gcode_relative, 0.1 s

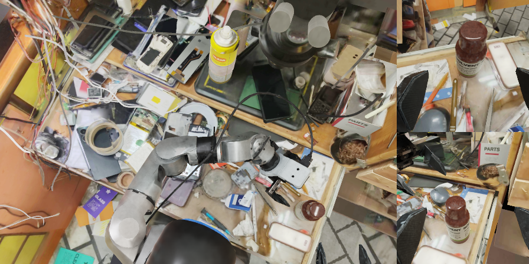R 163 -288 135, 90 35 -26, 35 -93 -5, 82. L 255 -165 85, -21 -81 -55, -97 24 1, 81. Camera 95 25 914, 23 10 -97, 41 -91 0

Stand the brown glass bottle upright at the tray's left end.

T2 G91 G1 X-0.7 Y-1.6 Z-0.1 A0.1 B0.1 C-0.2 S82.1
